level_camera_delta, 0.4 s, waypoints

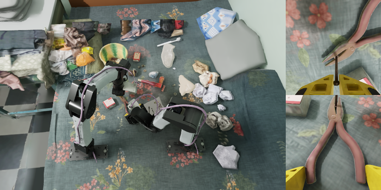R -66 967 387, -50 62 61, 77 -1 64, 72. L -138 915 481, -2 100 -1, -5 -1 -100, 6. Camera 981, 0 89 46, 100 1 0

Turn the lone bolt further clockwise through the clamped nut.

R500501499500500500498 L502503498500520499520
